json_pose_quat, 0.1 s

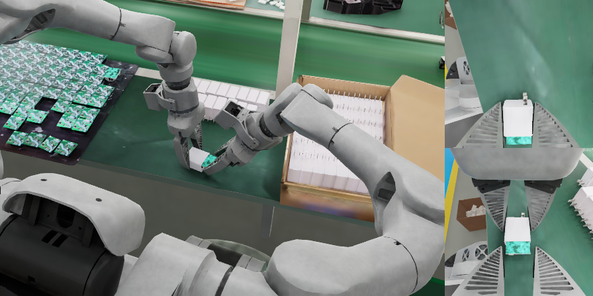R 518 77 29, 6 57 -82, 100 -9 1, 53. L 521 141 21, -1 -9 -100, 100 -9 0, 53. Camera -192 -234 949, 62 25 -75, 38 -93 0
{"right": {"position": [0.518, 0.077, 0.029], "rotation": [0.199, -0.705, -0.643, -0.224], "gripper": 0.053}, "left": {"position": [0.521, 0.141, 0.021], "rotation": [0.032, 0.737, 0.674, -0.035], "gripper": 0.053}}

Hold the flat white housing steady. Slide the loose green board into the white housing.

{"right": {"position": [0.516, 0.069, 0.028], "rotation": [0.200, -0.704, -0.644, -0.224], "gripper": 0.054}, "left": {"rotation": [0.032, 0.737, 0.674, -0.036], "gripper": 0.047}}
